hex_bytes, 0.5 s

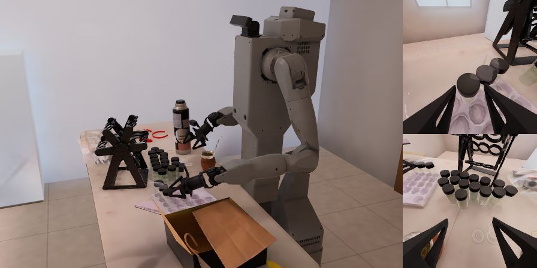R -65 778 1961, -69 54 -49, -58 -1 81, 89. L -134 822 1514, -93 37 3, 3 -1 100, 54. Camera 914, 0 34 94, 100 0 0

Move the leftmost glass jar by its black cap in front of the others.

8008008008008008000238297E37F38097F37FDABD
